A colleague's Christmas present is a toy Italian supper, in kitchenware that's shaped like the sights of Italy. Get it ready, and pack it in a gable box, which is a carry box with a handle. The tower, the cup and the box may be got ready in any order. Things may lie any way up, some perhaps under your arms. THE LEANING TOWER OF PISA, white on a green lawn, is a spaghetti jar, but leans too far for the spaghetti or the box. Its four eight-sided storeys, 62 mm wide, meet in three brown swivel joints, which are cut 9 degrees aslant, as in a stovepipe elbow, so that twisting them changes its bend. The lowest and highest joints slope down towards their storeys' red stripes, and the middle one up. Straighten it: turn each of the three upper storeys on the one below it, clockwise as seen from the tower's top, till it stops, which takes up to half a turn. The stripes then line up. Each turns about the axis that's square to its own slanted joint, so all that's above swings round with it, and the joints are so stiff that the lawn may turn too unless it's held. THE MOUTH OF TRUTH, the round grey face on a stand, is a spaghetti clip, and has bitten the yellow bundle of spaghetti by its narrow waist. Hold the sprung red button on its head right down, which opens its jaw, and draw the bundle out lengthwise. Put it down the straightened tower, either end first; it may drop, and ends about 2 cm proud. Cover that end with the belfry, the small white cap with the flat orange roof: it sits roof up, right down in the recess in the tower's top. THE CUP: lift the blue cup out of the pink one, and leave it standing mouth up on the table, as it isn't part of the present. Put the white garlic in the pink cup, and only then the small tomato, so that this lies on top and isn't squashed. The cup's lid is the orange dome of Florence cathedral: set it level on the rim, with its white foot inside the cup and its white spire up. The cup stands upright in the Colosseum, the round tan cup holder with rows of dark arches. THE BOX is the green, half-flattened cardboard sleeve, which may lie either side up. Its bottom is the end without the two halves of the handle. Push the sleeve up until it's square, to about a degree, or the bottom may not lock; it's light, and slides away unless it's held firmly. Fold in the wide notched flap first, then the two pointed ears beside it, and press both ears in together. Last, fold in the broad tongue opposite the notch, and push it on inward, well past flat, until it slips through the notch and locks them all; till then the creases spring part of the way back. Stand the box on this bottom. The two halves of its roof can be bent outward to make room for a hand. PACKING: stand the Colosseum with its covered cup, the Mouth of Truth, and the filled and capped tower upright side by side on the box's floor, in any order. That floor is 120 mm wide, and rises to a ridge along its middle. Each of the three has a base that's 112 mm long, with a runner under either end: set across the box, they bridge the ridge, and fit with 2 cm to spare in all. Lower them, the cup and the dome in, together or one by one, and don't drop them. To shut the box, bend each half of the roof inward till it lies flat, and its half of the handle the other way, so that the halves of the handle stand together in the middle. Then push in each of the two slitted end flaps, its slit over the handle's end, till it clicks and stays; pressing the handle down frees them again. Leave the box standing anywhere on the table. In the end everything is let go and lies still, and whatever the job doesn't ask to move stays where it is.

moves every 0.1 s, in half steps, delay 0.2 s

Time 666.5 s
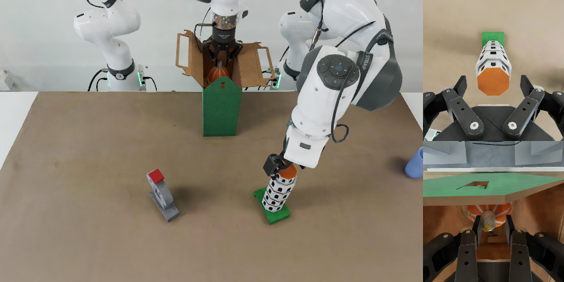C555 R513672455499600505600501502035e412584513 L555668341499600500408500460087e595611453

R494388502
R490358500
R479348479498504504500
R468350459496508506500
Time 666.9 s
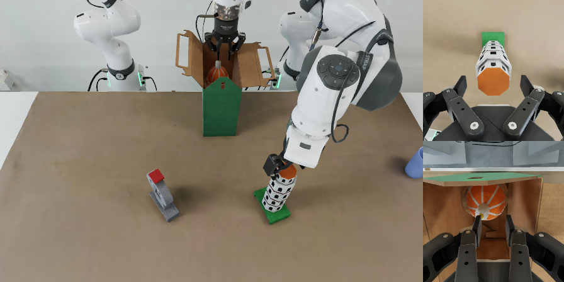C555 R515659455499600506600500503035e412584513 L555668341499600500408500460087e595611453

R451398412494518508500
R441444378494526510500
R438484353496532510532
R436504343498534510532
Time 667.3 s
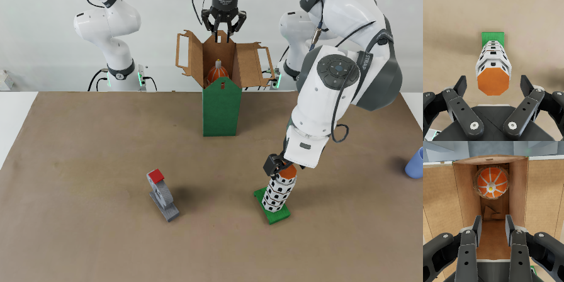C555 R510640444498600501600502495035e413584510 L555667341499600500408500460087e595611453

R438506343498534510530
R442502346496534510518
R444498348494534508506
R444496350494534508500
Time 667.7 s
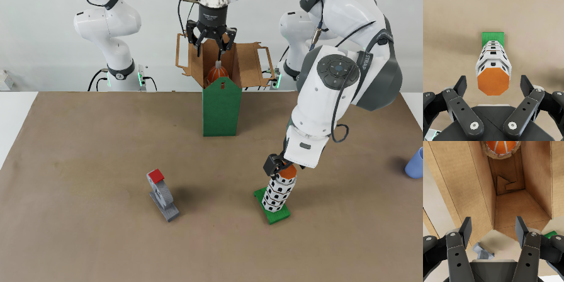C555 R499641418493600497597506476066e414585499 L555667341499600500408500460087e595611453

R444498350494534508500
R444502350492534508500
R446514352492536506500
R448526354492536506500
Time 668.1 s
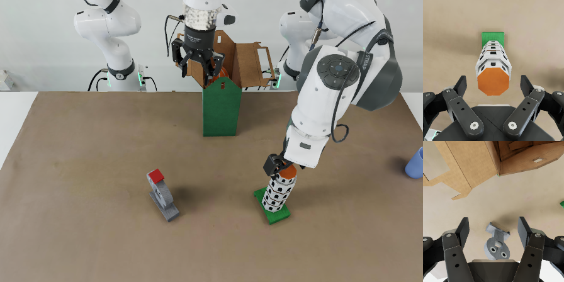C555 R490641393489599493590507457066e416588485 L555667341499600500408500460087e595611453

R450542356492536506500
R454554356490534506500
R460568356488534504500
R462576358486532503500
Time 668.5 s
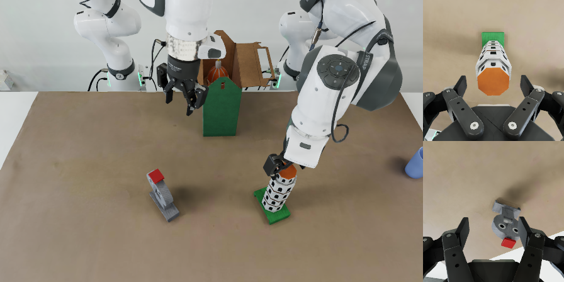C555 R480647370485598490580506440066e417593471 L555667341499600500408500460087e595611453

R465578367486532503500
R467576375486530503500
R480558403490522504500
R491538428492516504500
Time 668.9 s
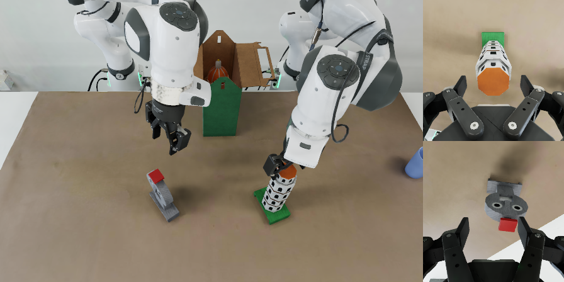C555 R471660348482597487567503426066e418601458 L555667341499600500408500460087e595611453

R504514460494508504500
R513496482494502504500
R514488497496498504500
R512486502496498504500
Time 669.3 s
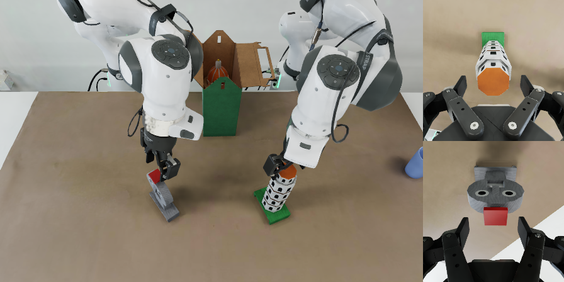C555 R469667339481597487561501420066e420607451 L555667341499600500408500460087e595611453

R508488504498498506500
R506490504498498506500
R504492506498498506500
R502494506
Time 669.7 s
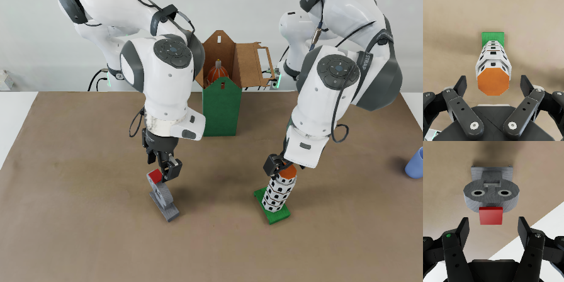C555 R470666338481597485561500421066e421608451 L555667341499600500408500460087e595611453

R498496506
R494496506
R492498504
R494498504
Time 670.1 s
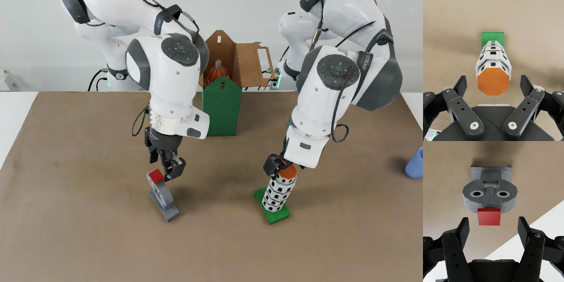C555 R471666339479597484561500421066e422608451 L555667341499600500408500460087e595611453

R496498504
R498498504
R498498504
hold
hold
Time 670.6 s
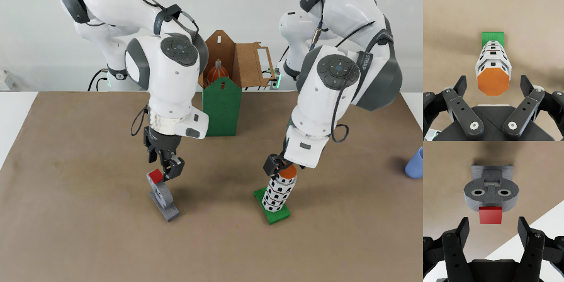C555 R471665339479596484561501421066e422608452 L555667341499600500408500460087e595611453

R500502504
R500504504
R500504504
R500504504
R500502502
hold
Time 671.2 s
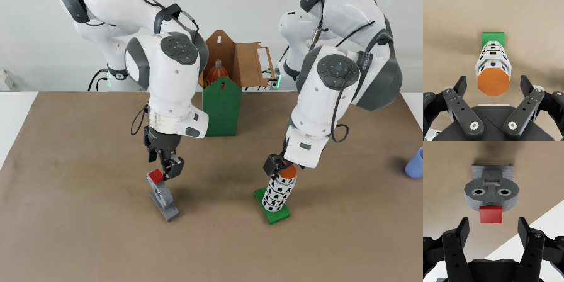C555 R470665339479596484561501421066e422607452 L555667341499600500408500460087e595611453

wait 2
R498508500
R498516498
R494534494
R494548490
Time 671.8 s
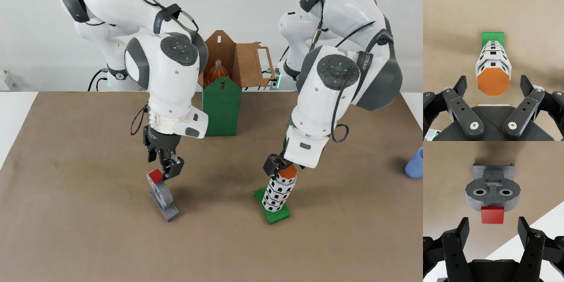C555 R470666339478596485561502421066e421607452 L555667341499600500408500460087e595611453

R494548488
R496540488
R500524490
R502510490
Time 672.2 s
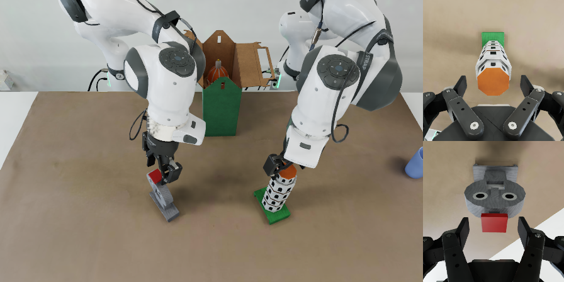C555 R468672339478597486562502421066e421607452 L555667341499600500408500460087e595611453

R504504492
R506500492
R506500492
R504500492
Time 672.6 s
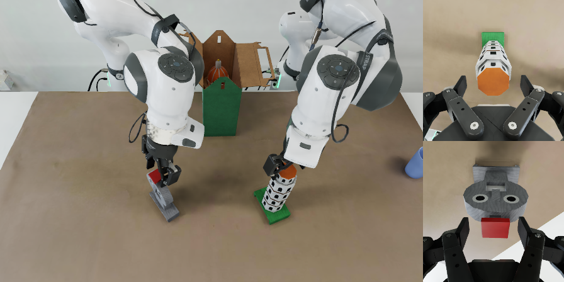C555 R468674339478597486562502421066e420607451 L555667341499600500408500460087e595611453

R504500492
R502502496
hold
hold
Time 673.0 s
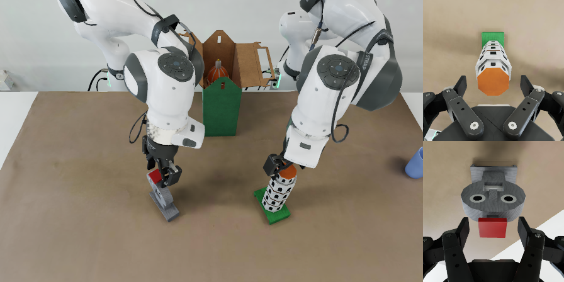C555 R469673338479597485561501421066e420607451 L555667341499600500408500460087e595611453

R498500498500500500460
R498500498500500500460
R500500498500498500460
R500500500500498500460
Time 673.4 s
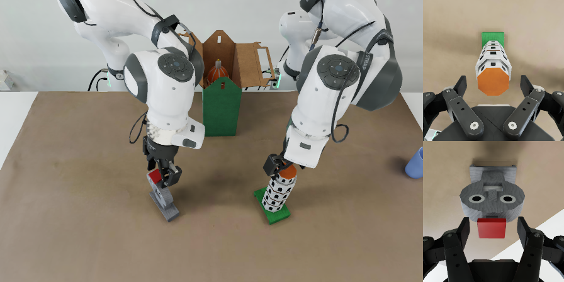C555 R468674338479597485561501421049e420607451 L555667341499600500408500460087e595611453

R502500500500498500466
R502500500500498500466
R502500500500498500466
hold
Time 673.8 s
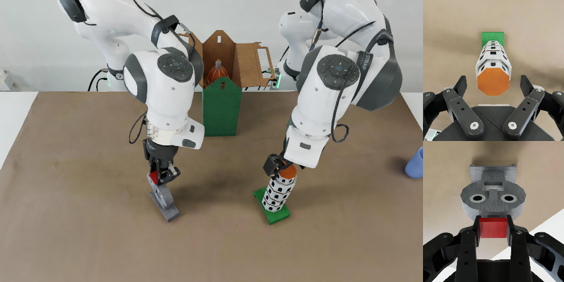C555 R468674338479597484561501421035e420607452 L555667341499600500408500460087e595611453

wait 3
R502488500
R502476500
R502440504
R504404508500496500490
R507358536496486498490
R510328562494478498490
R512314589492472496490
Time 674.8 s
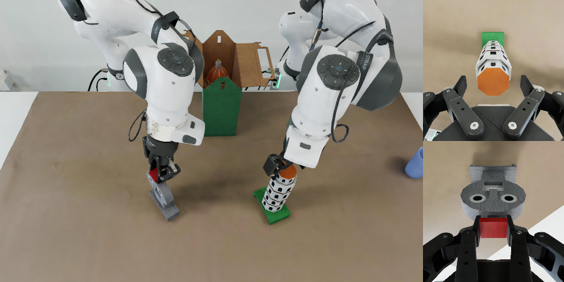C555 R469667338479596482563500422035e420605455 L555667341499600500408500460087e595611453

R512314607492470496490
R509322614492470496490
R503330614492470498490
R502338612492468498490
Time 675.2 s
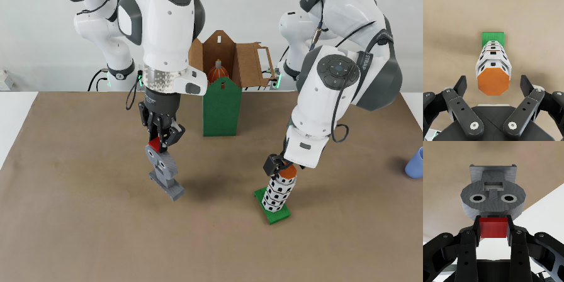C555 R473639349485595473574493433035e418596466 L555667341499600500408500460087e595611453

R504340610492468498490
R508344610492468496490
R512344613492466496490
R517348617494466498490
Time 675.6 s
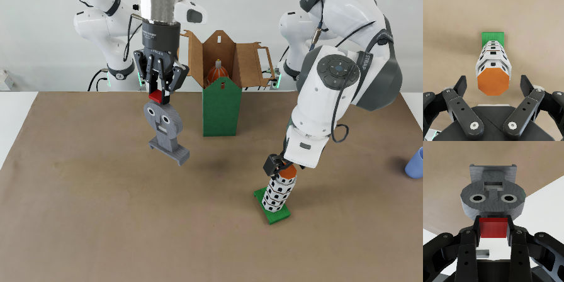C555 R474615364491593466583488446035e415588481 L555667341499600500408500460087e595611453

R523350621494466498490
R535360629496464498490
R547366634498464496490
R560390645502464498490
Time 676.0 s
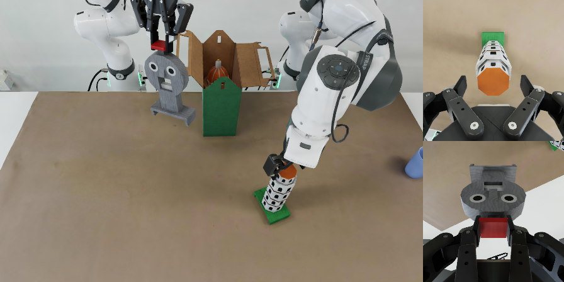C555 R477595382497592460591486461035e413585493 L555667341499600500408500460087e595611453

R572412653506464500490
R588450656510464502490
R598478654514464505490
R607524622518464507490
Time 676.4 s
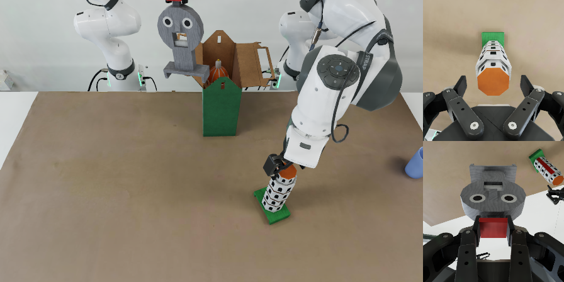C555 R487583405502592461597488477035e413584500 L555667341499600500408500460087e595611453

R610558592520464511490
R605590534520468511490
R600616490520472513490
R578600463516478511490
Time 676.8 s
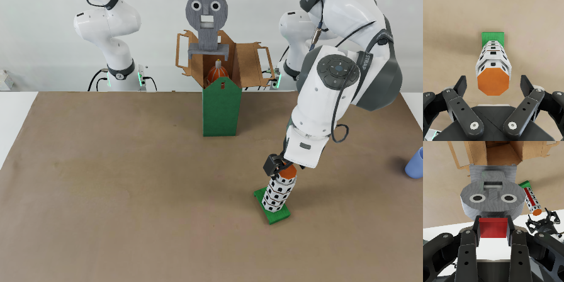C555 R503590423502595468600495493035e415585500 L555667341499600500408500460087e595611453

R560574456510482506490
R537532467504488502490
R519498481500492500490
R508478492498494500490
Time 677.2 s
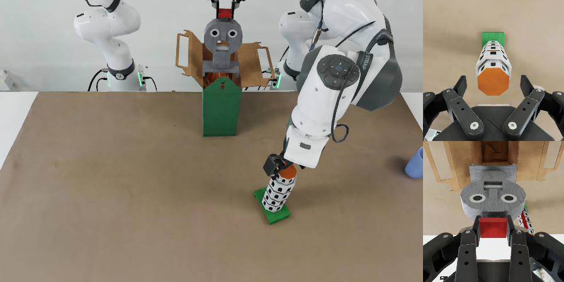C555 R513607419499597476600501501035e419586494 L555667341499600500408500460087e595611453

R504470498496494498490
R504470496
R502470494
R500474494
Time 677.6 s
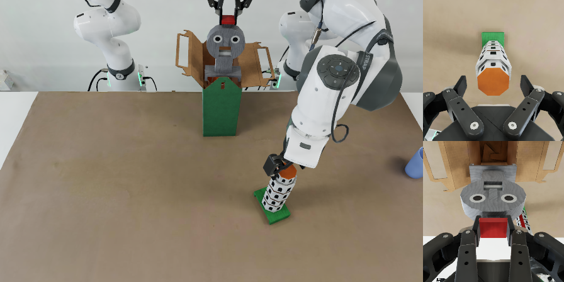C555 R514608419499597476600501503035e420587492 L555667341499600500408500460087e595611453

R500480496
R500490498
hold
R500504498
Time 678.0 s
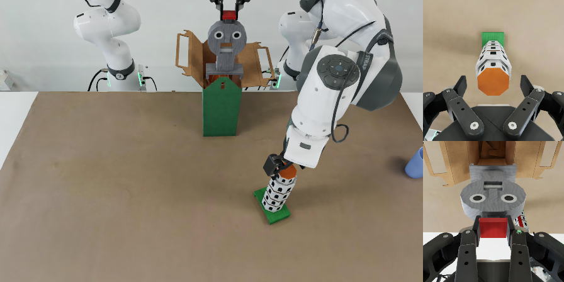C555 R514604418501596473600500504035e420587492 L555667341499600500408500460087e595611453

R500506498
R502506496
R502504498
hold
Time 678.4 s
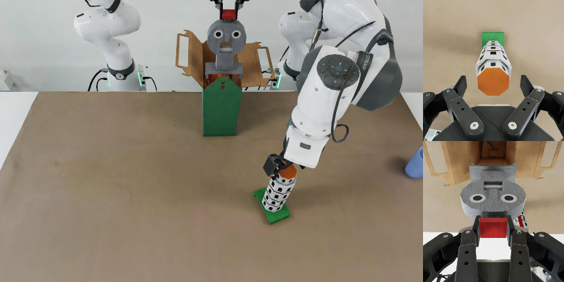C555 R514605418501597474600500504035e420587492 L555667341499600500408500460087e595611453

hold
hold
hold
hold
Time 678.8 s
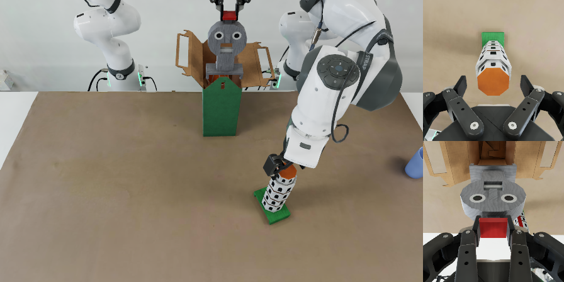C555 R514605418501597475600500504035e420587491 L555667341500600500408500460087e595611453

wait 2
R496504500
R494506500
R494510500
R494514502
R494514504
R496514504
R496512504
R496510504
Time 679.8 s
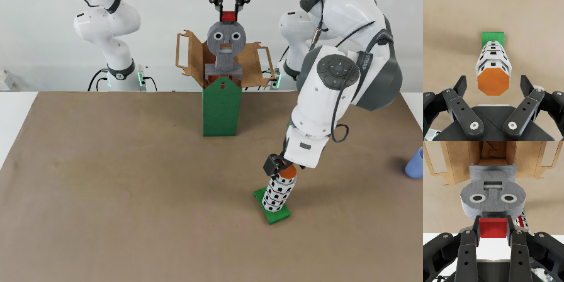C555 R514605417500597475600501504035e420587491 L555667341500600500408500460087e595611453

R498508504
R498508504
R498508504
R496504506
R496504506
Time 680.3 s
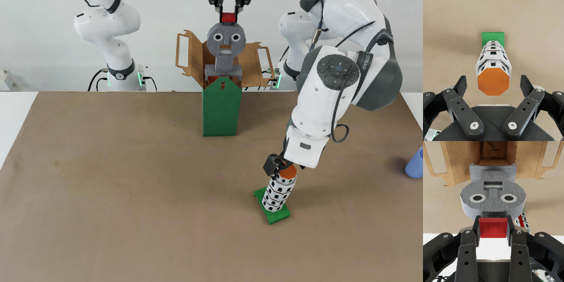C555 R514606417500597475600501504035e420587492 L555667341500600500408500460087e595611453

R494504506
R496510502
R498514500
R500518498
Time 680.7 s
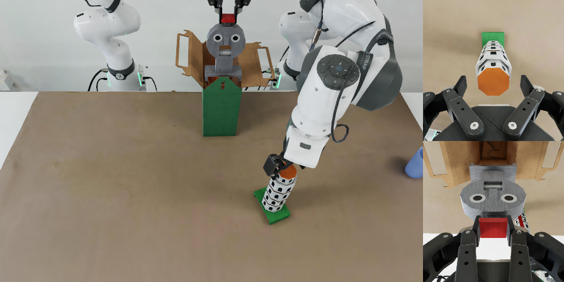C555 R513607418501597474600501504035e419586494 L555667341500600500408500460087e595611453

R500518498
R500518500
R498516500
R498512500
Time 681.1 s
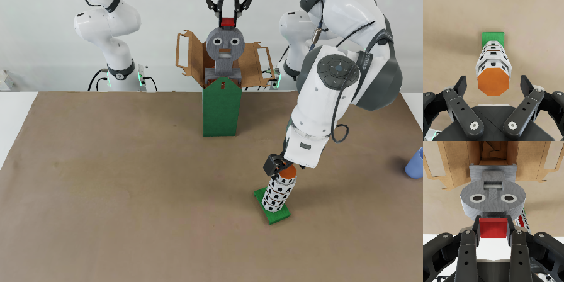C555 R513610418500597474600501504035e418586495 L555667341500600500408500460087e595611453

R498510500
R500512502
R500512502
R500512502
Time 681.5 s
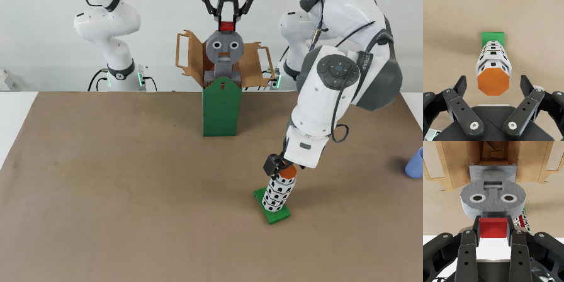C555 R513613418500597474600501504035e417586496 L555667341500600500408500460087e595611453

R500510502
hold
hold
R502496502
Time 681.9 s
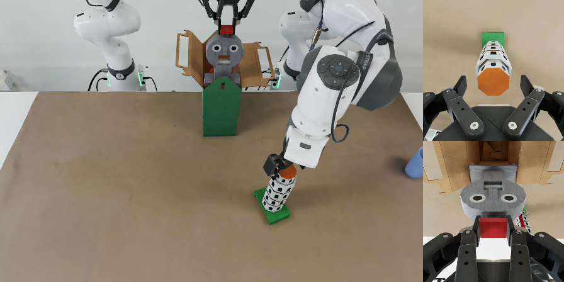C555 R513615418500597474600501504035e417585497 L555667341500600500408500460087e595611453

R502494502
R502494502
R504496500
R504498500
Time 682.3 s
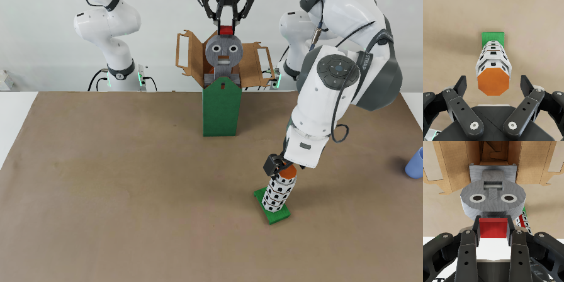C555 R513615418500597474600501504035e417585498 L555667341500600500408500460087e595611453

R504498500
R504498500
R504498500
R504498500
R504498500
R504498500
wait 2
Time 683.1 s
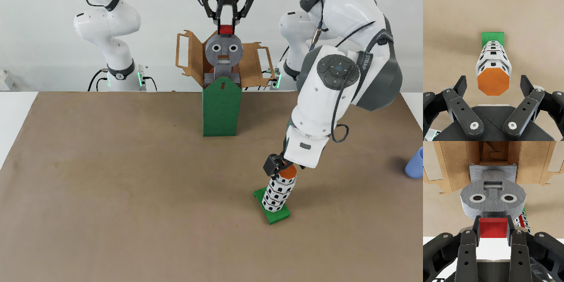C555 R513615418501597474600500504035e417585498 L555667341500600500408500460087e595611453

hold
R502510498
R502520498
R502550498
R502578498
R500602498
R494614500
